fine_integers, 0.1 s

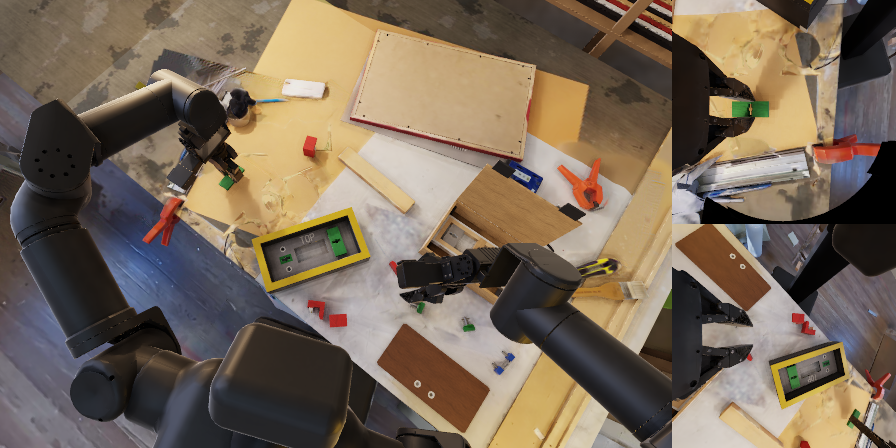R 318 -152 140, -15 33 -93, 90 44 1, 35. L 450 373 35, 1 0 -100, 23 97 1, 32. Camera 158 -38 957, 27 9 -96, 36 -93 1
31799,-15249,14029,-14878,-23903,-2887,3547,45048,37349,3516,3671,31149,88,3167

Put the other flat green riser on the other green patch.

31801,-15250,14021,-14886,-23919,-2884,3558,45348,37223,5345,3657,31073,47,0
